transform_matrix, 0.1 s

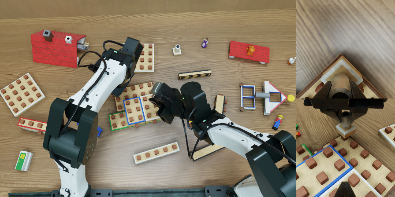R 312 12 108, 42 76 -49, 87 -49 -1, 0. L 384 142 75, 16 24 -96, 84 -55 0, 17. Camera 34 36 906, 34 -1 -94, -3 -100 0
right matrix: 0.244 0.874 0.420 0.312 0.428 -0.486 0.762 0.012 0.870 -0.006 -0.493 0.108; gripper: 0.000
left matrix: 0.522 0.838 0.157 0.384 0.803 -0.545 0.241 0.142 0.287 0.000 -0.958 0.075; gripper: 0.017

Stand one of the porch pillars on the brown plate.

right matrix: 0.242 0.874 0.422 0.313 0.427 -0.486 0.762 0.011 0.871 -0.005 -0.491 0.110
left matrix: 0.529 0.836 0.145 0.381 0.805 -0.548 0.226 0.140 0.269 -0.003 -0.963 0.070; gripper: 0.000
